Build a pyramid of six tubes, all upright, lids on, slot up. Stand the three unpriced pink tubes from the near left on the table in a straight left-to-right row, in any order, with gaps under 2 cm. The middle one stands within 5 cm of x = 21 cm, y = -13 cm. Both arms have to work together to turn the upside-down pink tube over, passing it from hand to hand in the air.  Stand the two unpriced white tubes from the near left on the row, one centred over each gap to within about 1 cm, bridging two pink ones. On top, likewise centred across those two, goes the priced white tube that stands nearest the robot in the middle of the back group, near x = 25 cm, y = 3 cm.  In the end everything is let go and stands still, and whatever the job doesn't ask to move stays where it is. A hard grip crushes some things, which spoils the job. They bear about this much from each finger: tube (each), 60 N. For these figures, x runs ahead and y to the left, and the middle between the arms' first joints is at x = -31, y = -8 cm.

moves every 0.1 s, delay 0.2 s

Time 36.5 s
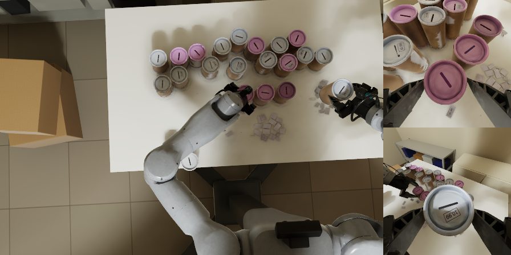C585 R619796308462571559583499555069e683754202 L549853313537587533568499426082e470770241

L456473467501503500500
L451485461500506500500
L446496457499505501500
L447495458500505500500
L447496456500505500500
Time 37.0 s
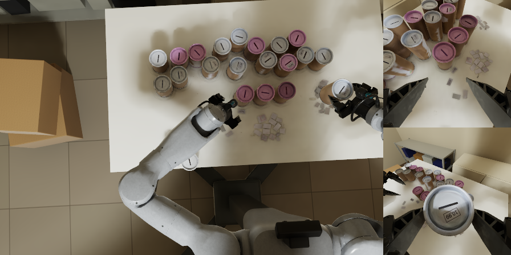C585 R619796308462571559583499555069e683754202 L531841298540586531561500421082e455761224

L446496457500505500500
L448496456500505500500
L448496456500504500500
L449496457500504500500
L448496457500505500500
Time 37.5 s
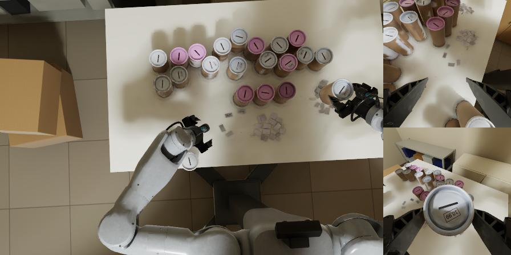C585 R619796308462571559583499555069e683754202 L506839275543587525550500413082e444757196

L450496459500505500500
L451496461500503500500
L462497470500502500500e507486469
L471498478e506485480
L485501487
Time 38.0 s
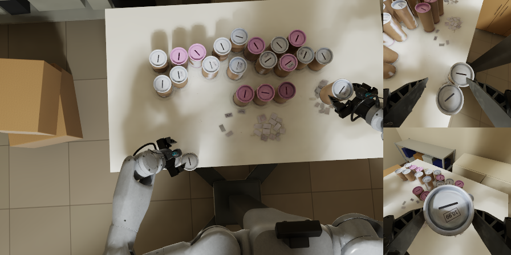C585 R619796308462571559583499555069e683754202 L483837255546586520539500408082e445756171

L493501495
L498500499
L498499499
L498499499
hold
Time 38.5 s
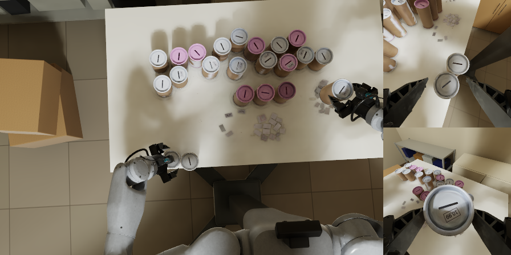C585 R619796308462571559583499555069e683754202 L478837250546587519539500408082e446752167

hold
hold
L499506500500506500500
L497512500500510500500
L500530501500507500500
L502544500
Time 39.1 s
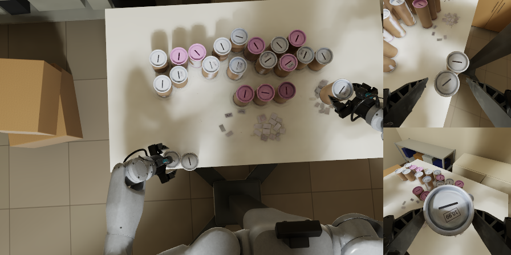C585 R619796308462571559583499555069e683754202 L477838250547587518535500406082e446752167

L503541497
L503532498
L503517500499501499477
L503507500499501499477
L503502501500501500487
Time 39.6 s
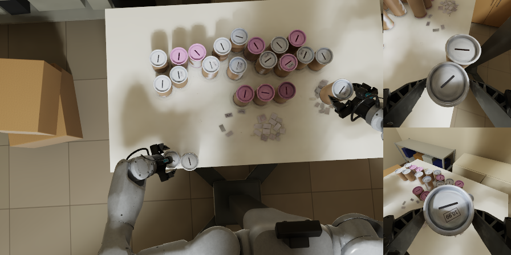C585 R619796308462571559583499555069e683754202 L476854250547587517532501405077e444754175

L503502501500501500490
L503502501500501500490
L503502501500501500490
L502502501
L502501501
L502501500
L502502500
L502502500
L502501500
L502501500
L502501500
L502501500
L499492507
L497482513
L503467527
L510458536
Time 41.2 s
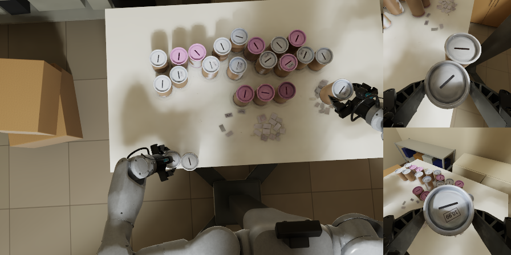C585 R619796308462571559583499555069e683754202 L476854251548587515531500405070e444755177

L533462540502500499490
L550471538
L560477533501501499490
L559477533
L560477532501501500490
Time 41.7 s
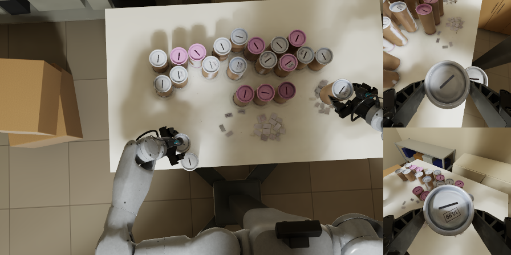C585 R619796308462571559583499555069e683754202 L489838267547587516534499406070e443756186

L560477533
L561478532501501499490e511514548
L560478532e515517550
L561479531500500499490
L561478532
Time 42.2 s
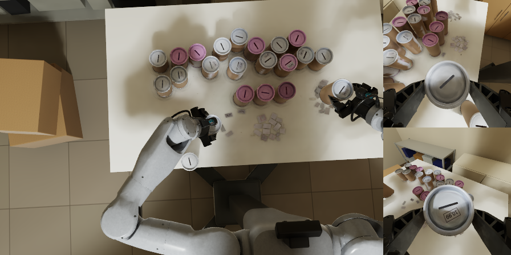C585 R619796308462571559583499555069e683754202 L517828283546587517535500406070e447760208

L561477532501500499490
L560477532
L560477531501500499490
L561477532
L561478531501500499490
